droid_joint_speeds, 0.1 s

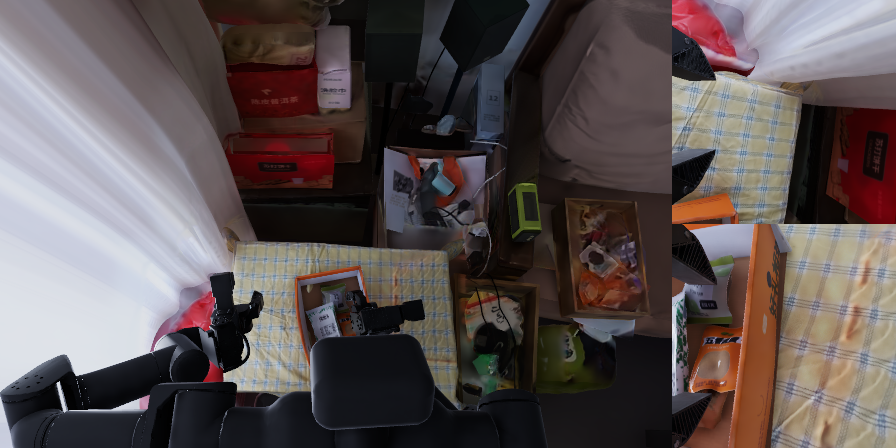R joints 7 -11 43 -112 -98 -32 -78, 275 -12 56, 18 20 -96, -95 -20 -22, 94. L joints 1 78 -51 -136 89 -1 57, 308 269 138, 56 4 -82, 16 -99 6, 64. Camera 36 45 1410, 35 0 -94, 4 -100 1

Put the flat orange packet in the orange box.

[0.16, -0.45, 0.19, -0.85, 0.15, -0.27, 0.05, 0.12, 0.00, 0.00, 0.00, 0.00, 0.00, 0.00, 0.00, 0.40]
